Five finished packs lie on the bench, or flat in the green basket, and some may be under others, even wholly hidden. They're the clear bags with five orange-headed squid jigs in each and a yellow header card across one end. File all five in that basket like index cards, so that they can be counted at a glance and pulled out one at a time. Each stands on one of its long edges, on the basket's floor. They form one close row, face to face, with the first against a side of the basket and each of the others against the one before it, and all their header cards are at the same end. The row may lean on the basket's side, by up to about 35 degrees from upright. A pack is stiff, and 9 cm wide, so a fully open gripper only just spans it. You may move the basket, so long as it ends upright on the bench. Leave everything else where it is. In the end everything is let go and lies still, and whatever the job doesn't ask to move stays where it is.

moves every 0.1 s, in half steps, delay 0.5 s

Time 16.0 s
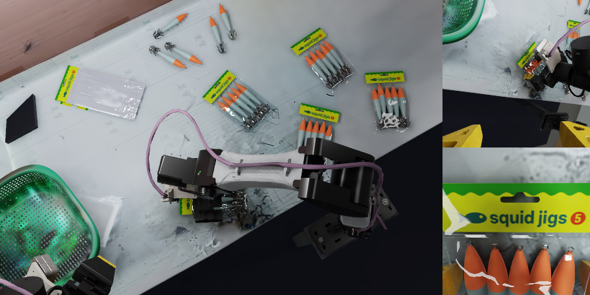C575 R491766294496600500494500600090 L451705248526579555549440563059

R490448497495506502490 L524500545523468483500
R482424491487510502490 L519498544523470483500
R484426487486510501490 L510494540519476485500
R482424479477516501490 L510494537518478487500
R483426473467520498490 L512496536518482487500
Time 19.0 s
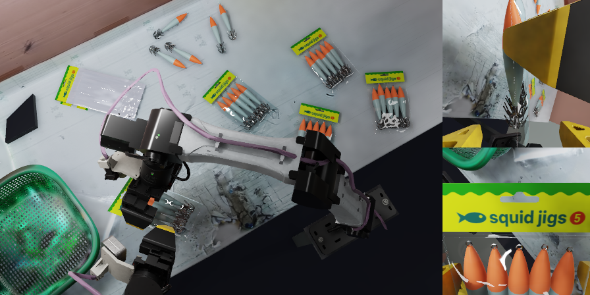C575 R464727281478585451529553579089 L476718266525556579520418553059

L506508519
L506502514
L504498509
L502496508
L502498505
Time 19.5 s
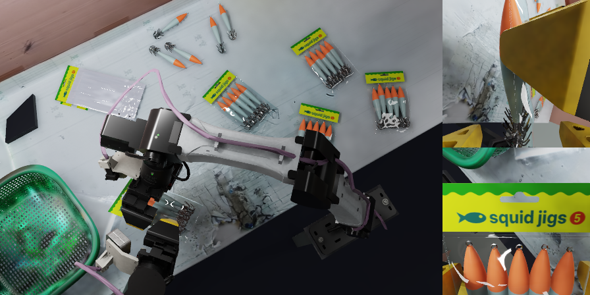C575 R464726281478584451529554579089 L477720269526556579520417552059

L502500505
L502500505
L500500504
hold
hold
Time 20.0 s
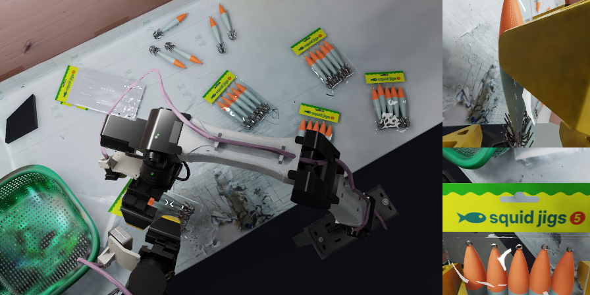C575 R464726281478584451529554579089 L478721270527555579520416551058

hold
hold
L500502500500498500460
L500502500500498500460
L500500500500498500461
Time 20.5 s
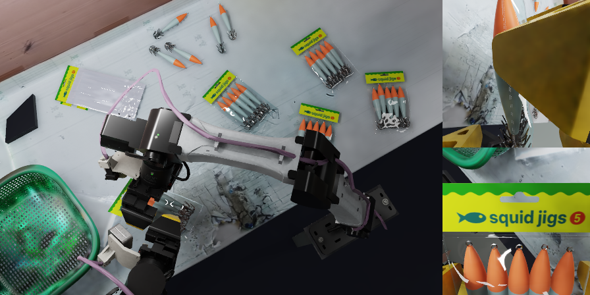C575 R464726281478584451529554579089 L478721270527554580520416550058

L500498500500498500481
L499494502501498498487
L499494502501498498488
L499494502501498498488
L499494502
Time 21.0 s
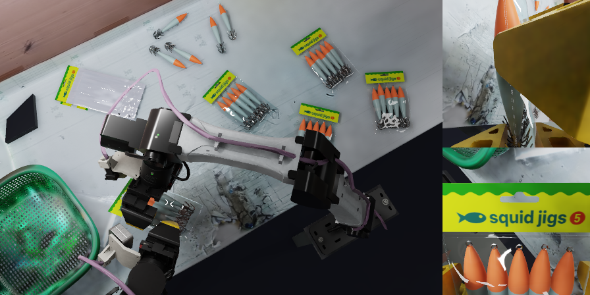C575 R464726281478584451529554579089 L478721270527555579521416551017

L499494502
L499494502
L499494502
L499494502
L499494502
L502494501
L499494502
L499494502
L499494502
L502494501
R500500500500500500514 L502496501
R499500502500500500505 L499496502
R508476515 L498496504
R516452529
R519446533
R538470548503502495500
R555502554504502488500 L503504499
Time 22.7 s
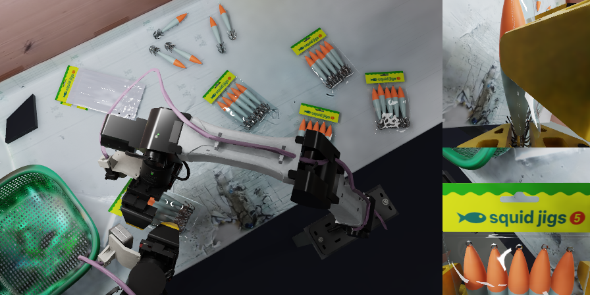C575 R464726281478584451529554579091 L478721270527555579520416551013

R565520565507504483500 L504504497
R569520571510504485500 L488486498496504512490
R569514571513504489500 L472470496491504520490
R570510569514502491500 L459454496486504526490
R553500545512500495500 L468474492486504522490
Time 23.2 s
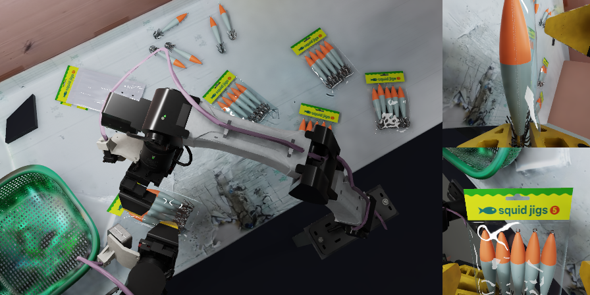C575 R465718288473584453530554579093 L477720271526554580519416551013

R553498545511500497500 L458496484480506525490
R555502550512500495500 L448514479474506531490
R564508559513502493500 L435502481475506534490
R550502547512500495500 L456500481480508525490
R553504549512502495500 L455506478480510525490
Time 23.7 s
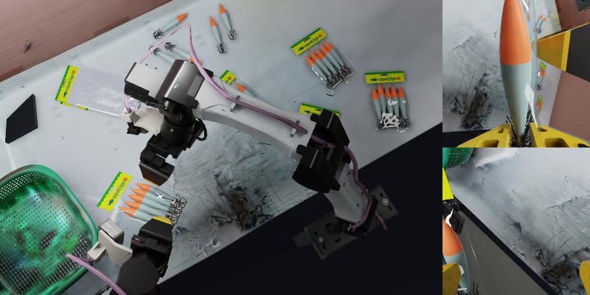C575 R474724303478588458541547578093 L474712273523555580523417550013

R553506549514500496500 L449510477476510528490
R560512557513502493500 L435506481474508531490
R548506546511500497500 L455504483479508523490
R548508551514500496500 L457510479475512521490
R548514551512500495500 L450516475471514521490
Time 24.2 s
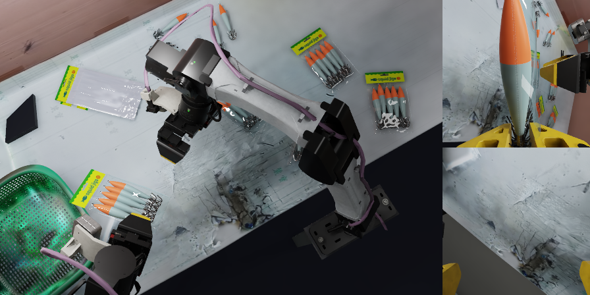C575 R482728315480591463547542578093 L464707272513563576535425556013

R556520557513502493500 L434512478468512521490
R545512543512500495500 L457510479474512515490
R547518548513502493500 L463516476474516515490
R546522550513500493500 L457522475471516516490
R551528557512502491500 L442522478467514519490
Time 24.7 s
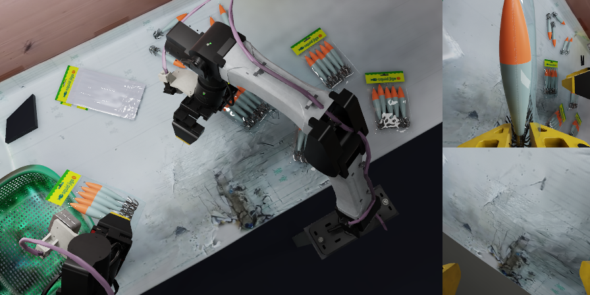C575 R490732326483594469552535578093 L452706272503573568546438564013

R543522543508500493500 L459520480475512514490
R545532547509502491500 L462526477473514513490
R546546545508502489500 L459532475469516511490
R549556552508502486500 L443536479467514512490
R547570552507502488500 L442550480463516510490
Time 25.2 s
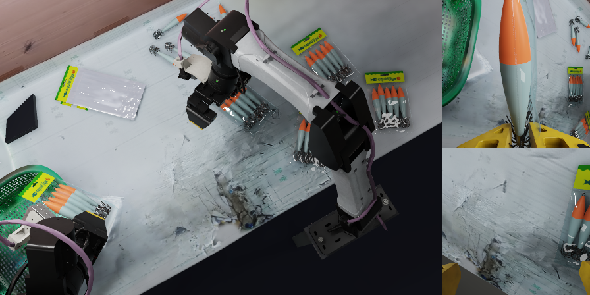C575 R497735336484596476556529577093 L441706271497580559553451569013

R545582551507504488500 L448560479460520508490
R537580536507502488500 L459556478463518505490
R525568525505498491500 L467564480462520502490
R515556519504498493500 L470570479462520500490
R509544512503496495500 L476564478464516499490
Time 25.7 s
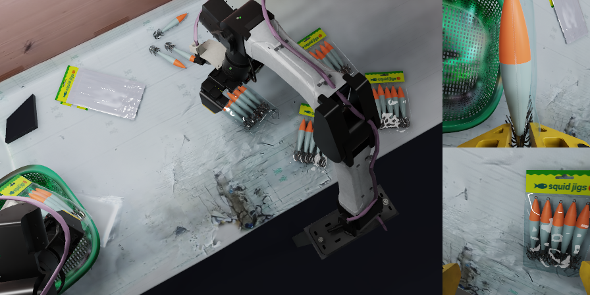C575 R505741348486598484562521575093 L428711271490589545560469573013

R511544506500496496500 L481576476463516494490
R512542499498496495500 L487584473460516490490
R513538498498496495500 L490580472463514489490
R514534496497498494500 L497586471464512487490
R514532494497498494500 L504578472470510488490
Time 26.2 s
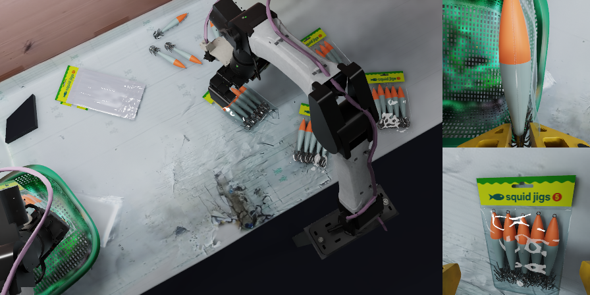C575 R509751354489599487565517574093 L419721270490595529567485572013

R515530492497498494500 L507574474473508490490
R516528491496498495500 L507566474476506489490
R515526490496498495500 L507548474480504491490
R515526490496498495500 L510536478485502494490
R515528490496496495500 L516532479488500493490
